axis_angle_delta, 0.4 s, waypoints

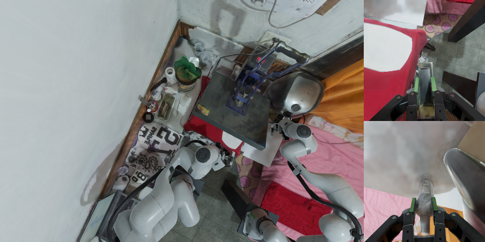R 662 -175 55, 11 -20 -97, 91 41 2, 34. L 328 208 198, 8 -41 -91, -98 -20 0, 24. Camera 377 489 1319, 3 2 -100, 41 -91 0

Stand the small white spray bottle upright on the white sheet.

right position: -0.3 0.0 -0.3; rotation: -0.34 -0.94 -0.04 2.0; gripper: 0.0
left position: 0.0 0.0 0.0; gripper: 0.0
